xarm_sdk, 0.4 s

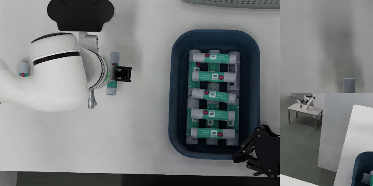R 175 -82 64, -15 81 -57, 95 28 14, 3. L 326 150 70, 18 -1 -98, -7 -100 0, 18. Camera 140 -2 903, 18 12 -98, 2 -99 -12
right.set_servo_cartesian([174.8, -81.6, 63.7, 165.9, -54.1, 118.0])
right.set_gripper_position(35)
left.set_servo_cartesian([325.9, 149.6, 70.0, 179.9, -10.7, -4.1])
left.set_gripper_position(245)

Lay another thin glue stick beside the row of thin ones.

right.set_servo_cartesian([175.1, -81.5, 63.8, 166.0, -54.1, 117.9])
right.set_gripper_position(0)
left.set_servo_cartesian([322.0, 213.0, 52.2, 180.0, -10.6, -2.1])
left.set_gripper_position(0)
